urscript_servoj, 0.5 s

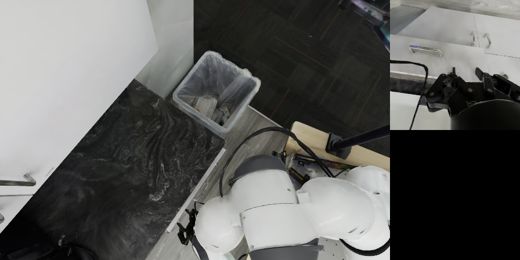R joints 12 49 24 -130 -123 129 150, 421 240 -76, 60 -18 -78, 14 98 -12, 64. Camera 426 112 998, 10 -24 -97, -92 -40 1
servoj([0.2028, 0.8558, 0.4140, -2.2612, -2.1417, 2.2431, 2.6143])
rq_move(70)

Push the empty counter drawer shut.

servoj([0.2126, 0.9332, 0.4061, -2.2016, -2.2427, 2.1228, 2.6829])
rq_move(71)
